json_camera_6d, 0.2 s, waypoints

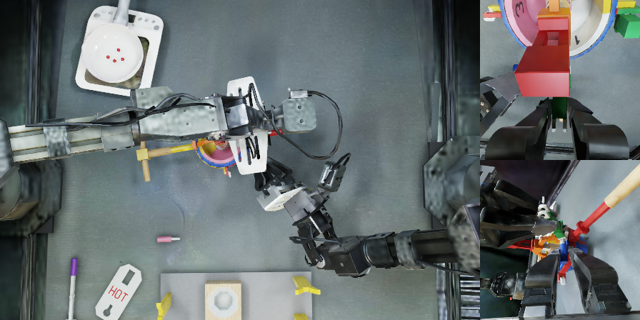R 28 -9 763, -53 -80 29, 48 0 88, 10. L 38 -51 736, 36 3 93, -13 -99 8, 13. Camera 849, 0 -7 -100
{"right": {"position": [0.028, -0.009, 0.763], "rotation": [0.699, -0.604, -0.383, 0.478, -0.003, 0.878], "gripper": 0.010}, "left": {"position": [0.038, -0.051, 0.736], "rotation": [-0.923, 0.155, 0.351, -0.135, -0.988, 0.081], "gripper": 0.013}}

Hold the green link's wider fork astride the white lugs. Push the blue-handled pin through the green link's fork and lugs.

{"right": {"position": [0.026, -0.010, 0.764], "rotation": [0.701, -0.601, -0.383, 0.479, -0.001, 0.878], "gripper": 0.000}, "left": {"position": [0.038, -0.050, 0.737], "rotation": [-0.926, 0.156, 0.344, -0.137, -0.987, 0.079], "gripper": 0.000}}
